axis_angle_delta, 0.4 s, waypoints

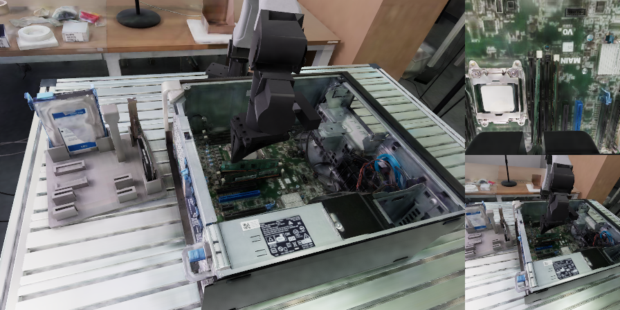R 398 105 79, 0 4 -100, 83 55 3, 0. Camera 799 167 512, -68 -12 -72, -29 95 12

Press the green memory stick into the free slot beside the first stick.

position: 0.2 0.0 1.2; rotation: 0.29 -0.96 -0.04 1.0
